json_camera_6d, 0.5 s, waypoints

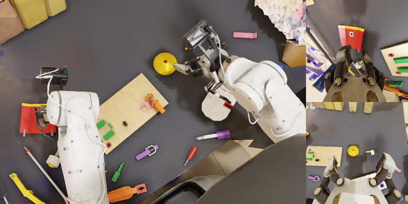R 101 -141 902, -55 -44 71, 74 -66 16, 120. L -286 41 950, -45 10 89, 89 3 45, 26. Camera 1001, 0 -27 -96
{"right": {"position": [0.101, -0.141, 0.902], "rotation": [-0.397, -0.610, -0.685, 0.737, -0.657, 0.158], "gripper": 0.120}, "left": {"position": [-0.286, 0.041, 0.950], "rotation": [-0.021, -0.995, 0.101, 0.891, 0.027, 0.453], "gripper": 0.026}}

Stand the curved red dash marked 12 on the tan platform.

{"right": {"position": [0.101, -0.141, 0.902], "rotation": [-0.397, -0.610, -0.685, 0.737, -0.657, 0.158], "gripper": 0.120}, "left": {"position": [-0.274, 0.039, 0.966], "rotation": [0.003, -0.975, 0.224, 0.881, 0.109, 0.461], "gripper": 0.026}}
